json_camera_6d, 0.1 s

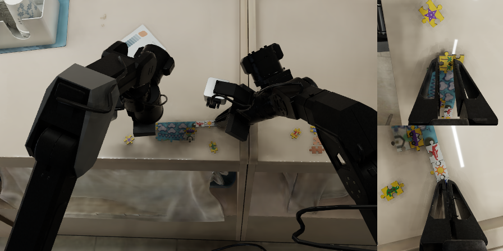R 67 -10 949, -56 20 81, 27 -87 40, 0. L -84 5 946, 2 44 90, -4 -89 44, 13. Camera 862, -8 -44 -89
{"right": {"position": [0.067, -0.010, 0.949], "rotation": [-0.786, -0.444, -0.430, 0.271, -0.873, 0.405], "gripper": 0.000}, "left": {"position": [-0.084, 0.005, 0.946], "rotation": [-0.999, 0.050, 0.000, -0.045, -0.894, 0.445], "gripper": 0.013}}

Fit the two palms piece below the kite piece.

{"right": {"position": [0.067, -0.010, 0.949], "rotation": [-0.787, -0.444, -0.429, 0.272, -0.873, 0.404], "gripper": 0.000}, "left": {"position": [-0.080, 0.006, 0.949], "rotation": [-0.999, 0.044, 0.003, -0.038, -0.895, 0.444], "gripper": 0.009}}
